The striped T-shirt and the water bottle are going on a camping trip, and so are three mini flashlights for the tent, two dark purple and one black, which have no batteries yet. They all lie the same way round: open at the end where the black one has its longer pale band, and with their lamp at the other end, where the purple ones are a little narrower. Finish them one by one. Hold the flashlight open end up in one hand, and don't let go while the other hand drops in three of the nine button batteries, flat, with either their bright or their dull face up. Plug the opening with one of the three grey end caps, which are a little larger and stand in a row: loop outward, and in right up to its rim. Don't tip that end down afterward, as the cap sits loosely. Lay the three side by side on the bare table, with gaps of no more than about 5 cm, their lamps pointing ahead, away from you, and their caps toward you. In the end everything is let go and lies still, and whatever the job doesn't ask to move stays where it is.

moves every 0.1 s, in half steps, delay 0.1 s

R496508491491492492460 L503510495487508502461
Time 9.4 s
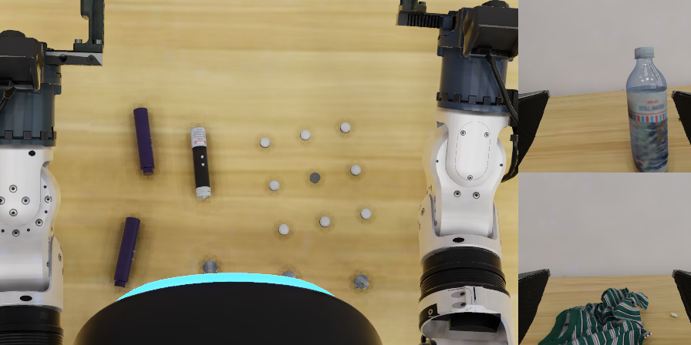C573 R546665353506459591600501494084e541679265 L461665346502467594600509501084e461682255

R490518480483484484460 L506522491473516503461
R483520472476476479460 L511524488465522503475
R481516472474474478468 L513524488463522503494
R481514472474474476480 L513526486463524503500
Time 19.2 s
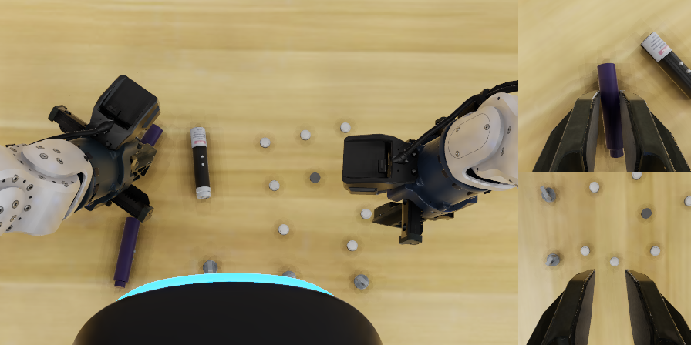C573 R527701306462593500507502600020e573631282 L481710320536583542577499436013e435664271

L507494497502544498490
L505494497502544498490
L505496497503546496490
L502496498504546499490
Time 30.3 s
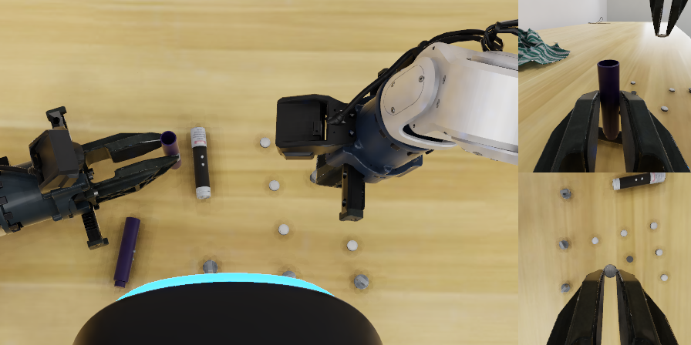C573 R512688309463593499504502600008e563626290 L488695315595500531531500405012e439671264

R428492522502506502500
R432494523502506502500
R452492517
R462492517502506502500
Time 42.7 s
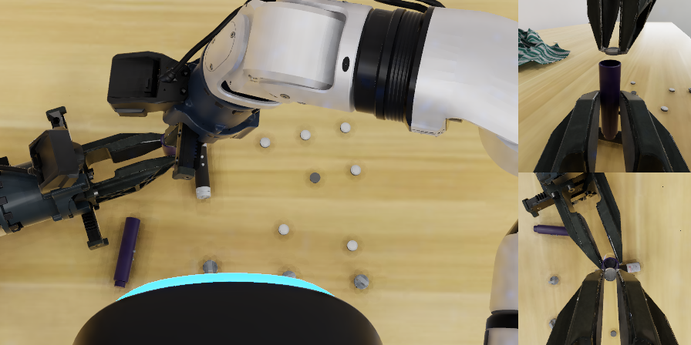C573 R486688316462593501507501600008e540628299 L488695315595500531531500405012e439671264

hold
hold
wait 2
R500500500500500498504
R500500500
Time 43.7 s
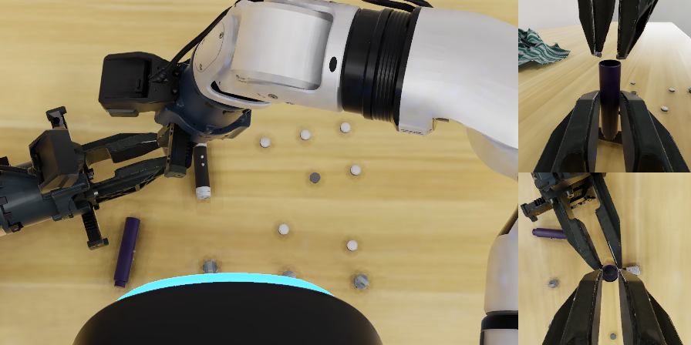C573 R485688316463593502507501600010e540628299 L488695315595500531531500405012e439671264

R519500498
R535498497
R549520502498498502509
R551542508498496502509
R542540513500498498505
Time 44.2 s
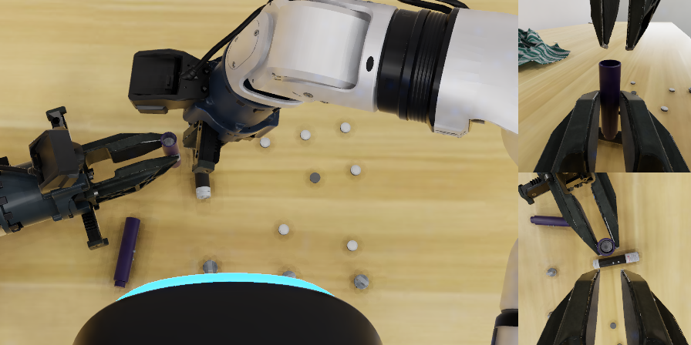C573 R492690317462592501509503600018e545629298 L488695315595500531531500405012e439671264

R538544516
R536548515
R541552520
R529534516
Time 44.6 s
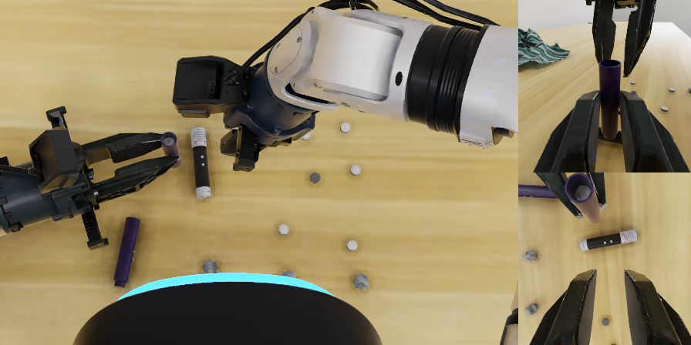C573 R498698319462593501508503600019e549633298 L488695315595500531531500405012e439671264

R526528513
R522526511
R523528509
R521522508
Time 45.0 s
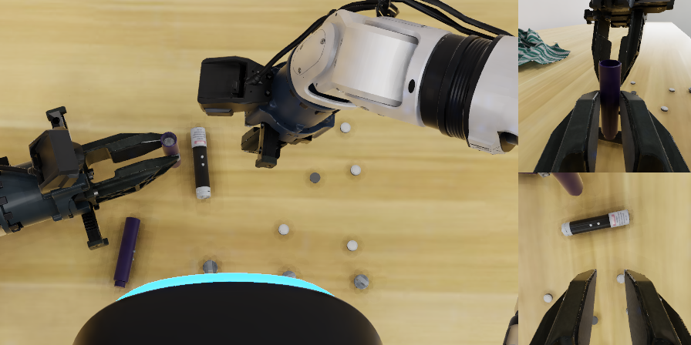C573 R502702321462592501508502600019e550636297 L488695315595500531531500405012e439671264

R519520506
R515516505
R513516505
R515516505
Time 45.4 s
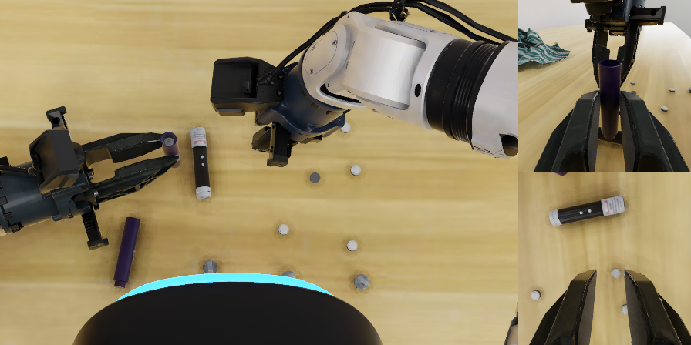C573 R503704322462592501508502600019e551637297 L488695315595500531531500405012e439671264

R516518503
R512514500
R508510500
R506506499
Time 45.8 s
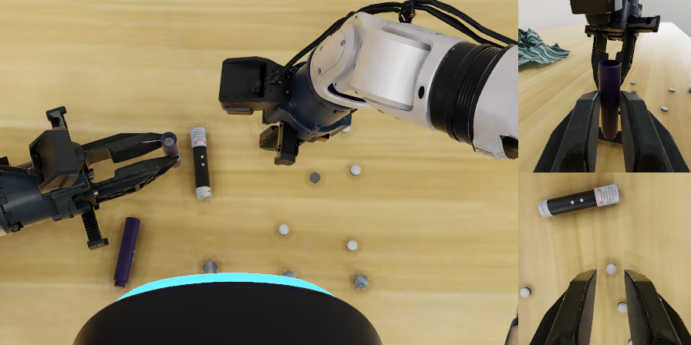C573 R505706323462592501508502600019e551638297 L488695315595500531531500405012e439671264

R506506499
R505506497
R505506497
R505504497
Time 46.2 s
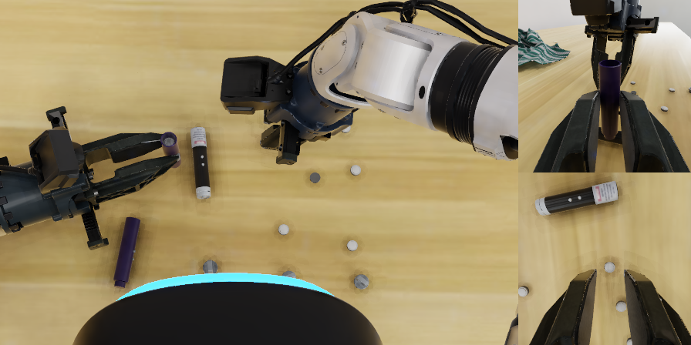C573 R505706323462593502508502600019e551638297 L488695315595500531531500405012e439671264

hold
hold
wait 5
R496512499
R492524500
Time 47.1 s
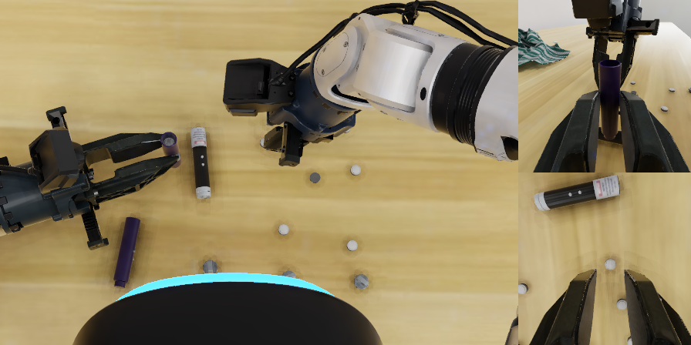C573 R505707322463593501507502600019e551639297 L488695315595500531531500405012e439671264

R493524503
R497516505
R499512504
R500512502
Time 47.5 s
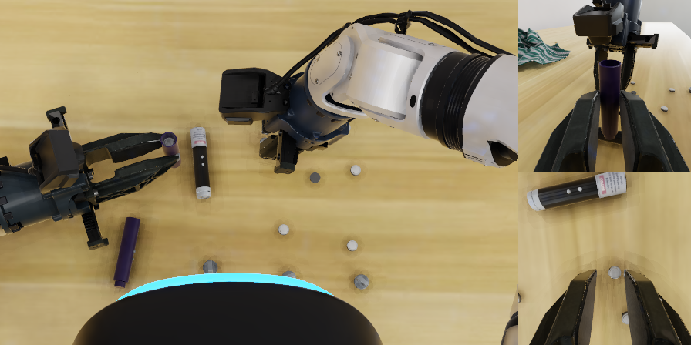C573 R505711322462593500507503600019e550641297 L488695315595500531531500405012e439671264

R498508502
R497502504
R500502502502500500487
R500502500500500500487
